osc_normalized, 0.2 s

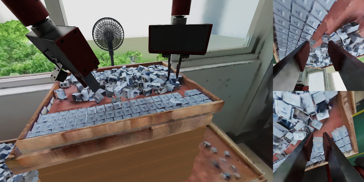R 450 -213 51, 0 -1 -100, -46 -89 0, 19. L 415 45 65, 26 -33 -91, 80 60 1, 36. Base. Head -14 30. Camera 85 -11 215, 85 -18 -49, -22 -98 -2

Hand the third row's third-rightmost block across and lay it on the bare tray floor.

[0.066, 0.289, 0.065, -0.010, -0.022, -0.155, 1.00, 0.000, 0.000, 0.000, 0.000, 0.000, 0.000, 0.23, 0.000, 0.000, 0.000, 0.000, 0.000]
